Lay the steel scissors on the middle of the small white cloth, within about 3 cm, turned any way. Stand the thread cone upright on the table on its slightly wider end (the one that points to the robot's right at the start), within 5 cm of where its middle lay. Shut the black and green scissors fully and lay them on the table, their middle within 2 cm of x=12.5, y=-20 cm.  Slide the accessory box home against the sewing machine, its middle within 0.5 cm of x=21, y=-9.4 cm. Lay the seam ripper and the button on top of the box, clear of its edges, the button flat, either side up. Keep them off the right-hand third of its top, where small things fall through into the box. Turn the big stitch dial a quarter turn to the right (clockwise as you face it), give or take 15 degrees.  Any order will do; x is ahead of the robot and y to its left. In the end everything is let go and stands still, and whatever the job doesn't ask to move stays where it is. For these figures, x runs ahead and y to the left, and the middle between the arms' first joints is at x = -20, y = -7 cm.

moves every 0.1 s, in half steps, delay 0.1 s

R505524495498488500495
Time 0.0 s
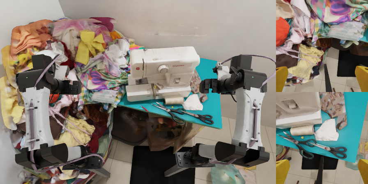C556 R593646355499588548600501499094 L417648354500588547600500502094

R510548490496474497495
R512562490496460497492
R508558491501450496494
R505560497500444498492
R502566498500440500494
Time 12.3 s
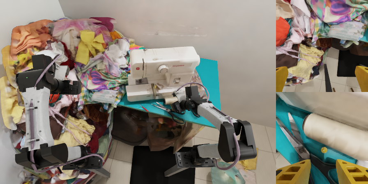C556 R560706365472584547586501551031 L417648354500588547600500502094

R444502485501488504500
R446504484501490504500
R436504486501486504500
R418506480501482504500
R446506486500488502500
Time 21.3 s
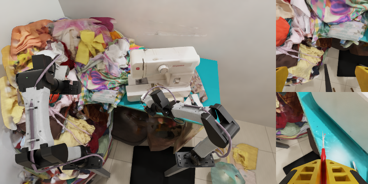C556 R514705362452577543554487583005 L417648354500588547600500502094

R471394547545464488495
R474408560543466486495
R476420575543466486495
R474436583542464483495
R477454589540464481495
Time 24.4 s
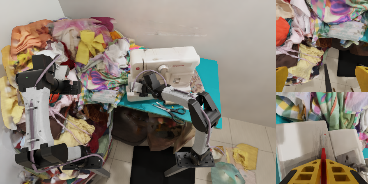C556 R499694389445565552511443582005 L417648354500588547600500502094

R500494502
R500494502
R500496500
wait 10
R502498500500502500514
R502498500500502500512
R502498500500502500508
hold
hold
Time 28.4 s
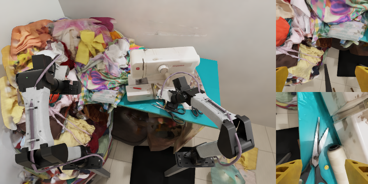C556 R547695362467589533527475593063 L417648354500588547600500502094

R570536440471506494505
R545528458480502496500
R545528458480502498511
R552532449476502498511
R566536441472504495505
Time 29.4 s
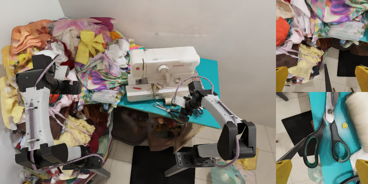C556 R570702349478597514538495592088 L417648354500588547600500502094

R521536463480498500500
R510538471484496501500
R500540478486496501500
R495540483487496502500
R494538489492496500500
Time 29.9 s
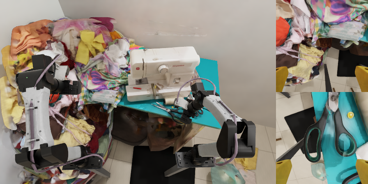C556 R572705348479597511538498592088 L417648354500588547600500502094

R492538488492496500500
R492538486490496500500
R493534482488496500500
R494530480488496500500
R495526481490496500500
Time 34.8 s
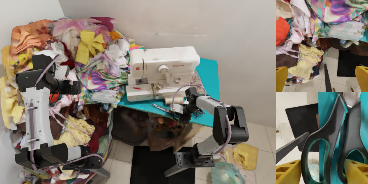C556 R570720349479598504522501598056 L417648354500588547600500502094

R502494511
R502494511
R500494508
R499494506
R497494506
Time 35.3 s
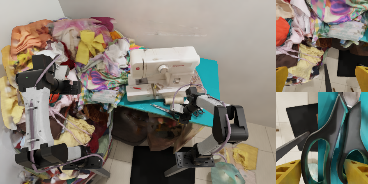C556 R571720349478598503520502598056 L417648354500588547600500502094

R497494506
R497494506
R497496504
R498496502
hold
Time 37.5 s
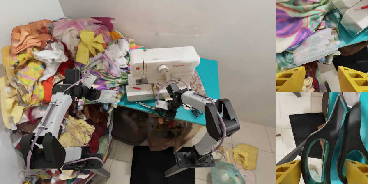C556 R548717353475597501515503599056 L444676369537577552585494448040

R499516504 L557548511506536491495
R500514502 L560554507504536491489
R500512500 L565552512508540489489
R500510500 L558546507504536491494
R500508500 L560554505504536491488
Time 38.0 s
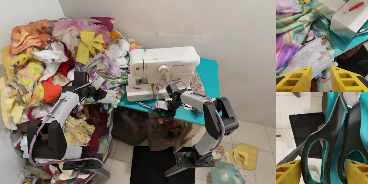C556 R547718354475597501515503599056 L455686375551572547572494431025

R500510500 L565552512508540489489
R502508498 L558546505506536491494
R503506496 L559544509508538491492
R503504496 L565530522514538490492
R503504496 L559524521512536490500
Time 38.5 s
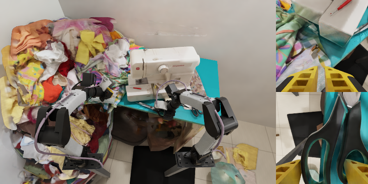C556 R547719354478597503516501599056 L465695380563566540556496418003

R503504496 L554520518510528492496
R501504496 L549506521514520492500
R501504494 L546506517510516492500
R501504494 L539508511505514493500
R501502496 L531508510503510494500
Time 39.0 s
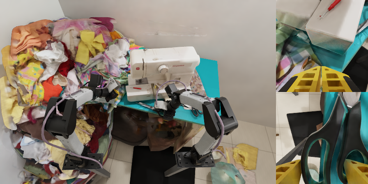C556 R547719354478598502516501599056 L472701382569564535547498412000

L526502511505506495500
L524500511505506495500
L523504508
L521510506
L521510506498502498500
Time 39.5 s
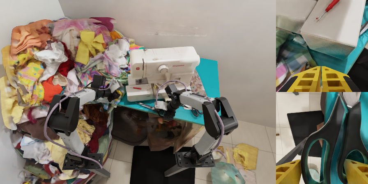C556 R547719354478598502516501599056 L476703384570562535544500410000

L517508505
L513504505
L507500505
L505500505
L505500505
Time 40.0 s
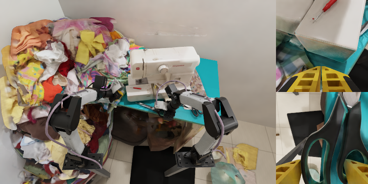C556 R547719354478598502516501599056 L477704383570562534544499410000

L505500505
L505500505
L505498505
L503494505
L503494505
L501496504
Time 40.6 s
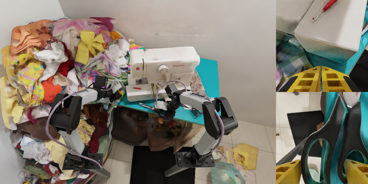C556 R547719354478598502516501599056 L478705384571562534544499410000

hold
hold
hold
hold
R500500500502500502514 L508500500
R500500500502500502508 L516500501
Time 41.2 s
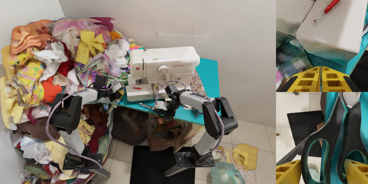C556 R547719354478598502516501599057 L478704384571562534544499410000

R502476513506502503506 L522500502
R504456521509504504500 L522500502
R503452525511504504500 L514502503
R502444523511502504500 L513502505
R508442514507500503500 L515502505
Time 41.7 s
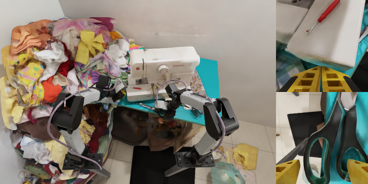C556 R547716354477597504516500599064 L483704384571562533543499410000

R511446504504500501500 L520502504
R510452502502500500500 L520500502
R507460507 L516500501
R506470513506500501500 L516500503
R503474515508500501500 L518500503
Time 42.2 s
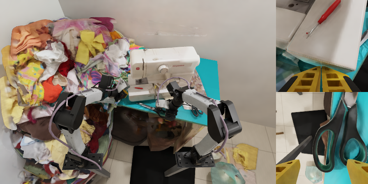C556 R548711351478598499515504599064 L486704385571562534544499410000

R503476517509500504500 L518500501
R503476517509500504500 L518500501
R503476515508500501500 L518500501
R506478513506500501500 L518500501
R503480515508500501500 L516500499
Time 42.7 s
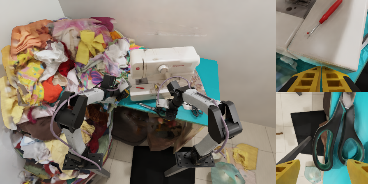C556 R548710352478597500515503599064 L488705386570563535545499411000

R502488509 L517498497
R501494504 L517496495
L517496495
L517496495
L517496495501504496500
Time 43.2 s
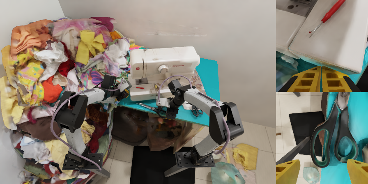C556 R549708353477597502515501599064 L488705386569563536546499411000

L518494493501504496500
L518494493499506496500
L518494493501506496500
L518494493501506496500
R511506498508498489500 L489488484499504496500
R517510495516494479500 L460484474
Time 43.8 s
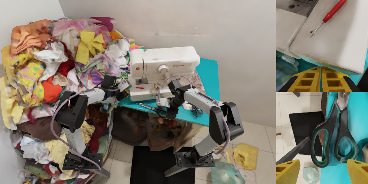C556 R549708353477597503515500599064 L488705387568563536547499412000

R518510491514494478500 L460484472
R526512491517494473500 L441474466499504496514
R531512500524494470500 L425466465500502498505
R532508502526494468500 L414454459503502496516
R535508500524494468500 L417446454507504493513
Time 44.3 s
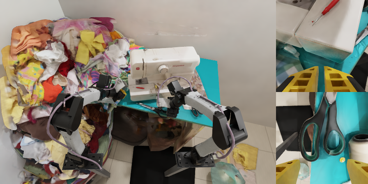C556 R552706357489597521511480597064 L479701383570563533546495411010

R533510500522496470500 L426446449509506494509
R533512500520496469500 L431448446508506491521
R531510500520496471500 L431450444508506491521
R531508500520496471500 L430448442508506489511
R525510495513496476500 L448462453507506493500
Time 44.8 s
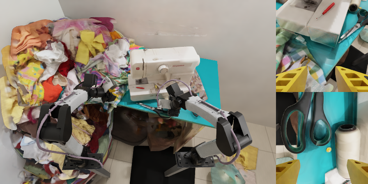C556 R556705360501593537505463593064 L466690375574558534545495411039

R525510495513496476500 L452460454510508492521
R525510499517496475500 L448456452510508492521
R527510499519496473500 L436442453514506490510
R523510494513496476500 L451442466518506493500
R527512497513498476500 L452434473522508492521
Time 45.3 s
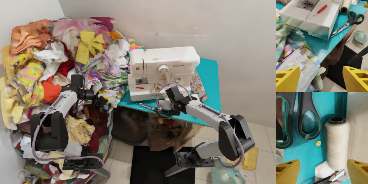C556 R559704362510587549499451587064 L456683368577555533543492410059

R524514501514498478500 L453434471522508494521
R525514499512498478500 L450434472523506494511
R523516496508498477500 L457436478525506495500
R519514495508498479500 L465444479523506496500
R516516491505498485500 L476460485521504498500
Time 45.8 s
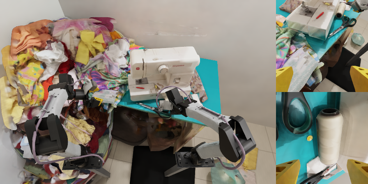C556 R561703366516580558494442581064 L448674363580550532541493409080

R515520495500498488500 L478468486517504497513
R512520500500500490500 L479472482511504496513
R513522505500500492500 L477472483511502496507
R513528505500502492500 L478478488511502496500
R516532503496502491500 L478484486509502496500
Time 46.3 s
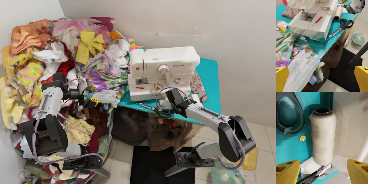C556 R561702368516577562492438578064 L446670361582548532538497408093

R518536501494502491500 L478484488507502495500
R518536503496502491500 L478484488507502495500
R514532499495502493500 L483488493507500495500
R514532490493502493500 L487492495509500498500
R513532486491502492500 L491492494505498497500
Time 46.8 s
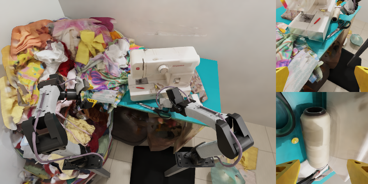C556 R562703371516575564492437577064 L444669360583547531536498407093

R513532486491502492500 L491494494
R513532486491502492500 L491494494
R513532486491502492500 L491494494
R510526488493502493500 L493494495
R509516494 L497496495
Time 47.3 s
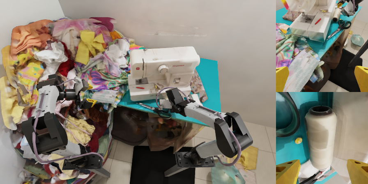C556 R563706370518577561490440579064 L442668360583545532537498407093

R505506497 L499498496
hold
hold
hold
hold
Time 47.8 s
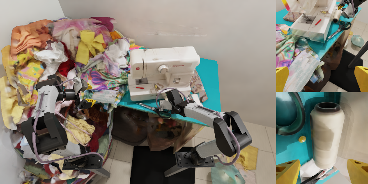C556 R564707369520577561490440579064 L442668360583545533537499407093

hold
R504512509
R509522518
R512524514
R508524510
R504518511
R502518511
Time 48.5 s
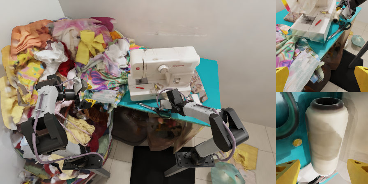C556 R566710373522576561490439579064 L442667359583545533537499407093

R500518508
R497518507497498506500
R497518507497498506500
R497516507497498506500
R497514506497496504500
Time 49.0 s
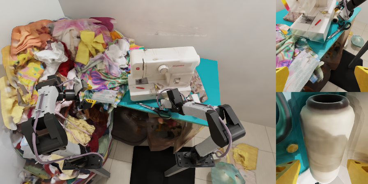C556 R567713375522576561491439579064 L442668359583545533537499407093

R495508503497496504500
R494504501497496504500
R494504499497498506500
R494504501497498506500
R494504499
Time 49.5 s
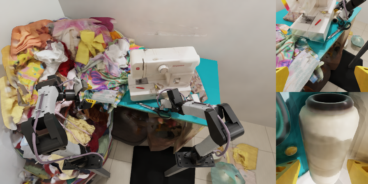C556 R567714375522576561490439579064 L442668359583545533537499407093

R494502501
R496500501
hold
hold
hold
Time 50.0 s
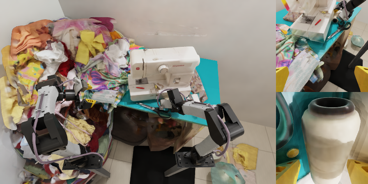C556 R566715375520577560491440579064 L442668359583545533537499407093

R495486513504500501492
R491476527507500503492
R493478527506500503489
R494482523506500501492
R494484519506500501460
R495484517506500501460
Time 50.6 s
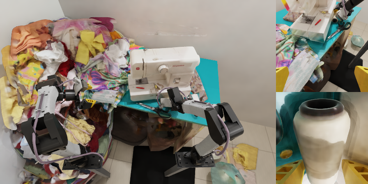C556 R566714377519577561491440579049 L442668359583545533537499407093

R495484517506500501460
R495484517506500501460
R495484517506500501460
R495462517508500501490
R495440517512500502490
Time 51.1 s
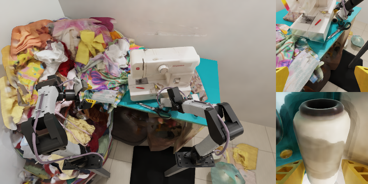C556 R566713377520578560491441580049 L442668359583545533537499407093

R487420504513498505490
R479404492515498507490
R495412475517506519490
R513434464516514532490
R519454463517520542490
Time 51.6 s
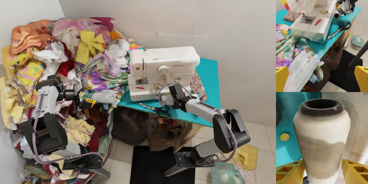C556 R566700375515576563495436577049 L442668359583545533537499407093

R522474461514522545490
R511490472511520549490
R503498482513520551490
R496502491515520552490
R493506493512520553490
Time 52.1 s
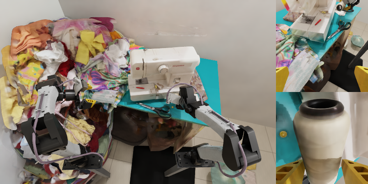C556 R570697372504572570524432569049 L442668359583545533537499407093

R493506493512518553490
R495504493514518554490
R494504491514518554490
R494506491512518555490
R494512491508520554490
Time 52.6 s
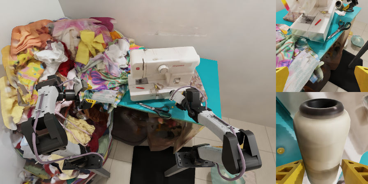C556 R570698374492563577552437557049 L442668359583545533537499407093

R494518491506520554490
R494518491508518554490
R496518491508518554490
R496522489506518554490
R494522489504518556490
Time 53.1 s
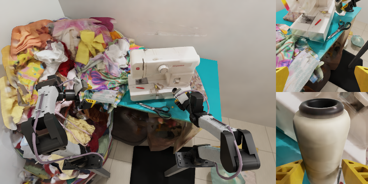C556 R571698376484550585576451543049 L442668359583545533537499407093

R496522489504518556490
R496520489504518556490
R498522487504518556490
R498522487504518556490
R496522489504518556490
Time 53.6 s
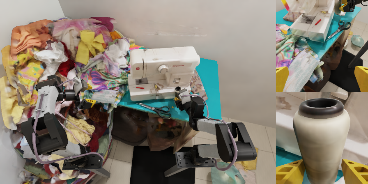C556 R570699377480535591592474530049 L442668359583545533537499407093

R494520491504518556490
R498528491498514542490
R501532494494512529490
R505530495494510519490
R505530495495508513490
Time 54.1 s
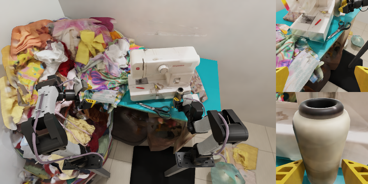C556 R570702377479527594597495523049 L442668359583545533537499407093

R507522497496508509490
R507518497499506508490
R507512497501506506490
R507510497501506504490
R505508497497506504490
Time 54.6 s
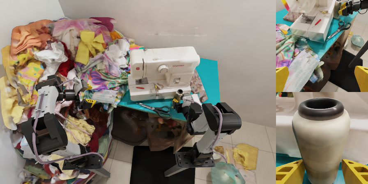C556 R570706377479527594597498522049 L442668359583545533537498407093

R507508497497506504490
R506506499497506504490
R507506497497506504490
R507506497497506504490
R507506497497506504490
R507508497495506503490
R507508497495506503490
R507506497497506504524
R507506497497506504524
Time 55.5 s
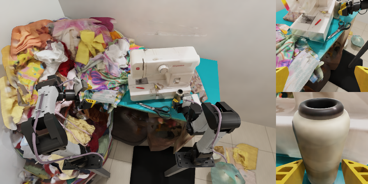C556 R570706377479526594597498522051 L442668359583545533537498407093

R507506497497506504519
R506502499497506504500
R504500499
hold
R508480489506502501500
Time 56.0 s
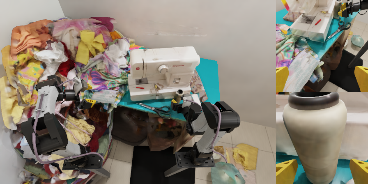C556 R571708377481529594598500520071 L442668359583545533537498407093

R512466478508502500500
R514450458505500497500
R508446445499496494500
R498430457503486484500
R491424474505476472500
